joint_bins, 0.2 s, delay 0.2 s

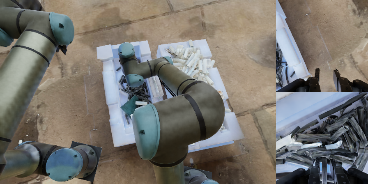R joints 119 -51 94 -134 -90 -60, 510 152 131, 0 0 -100, -100 2 0, 22. L joints 92 -95 101 -97 -90 4, 445 430 454, 0 0 -100, 2 100 0, 30. Camera 107 15 1056, 33 7 -94, 20 -98 0

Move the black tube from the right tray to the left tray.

128 114 124 146 128 128 64 128 128 128 128 128 128 84
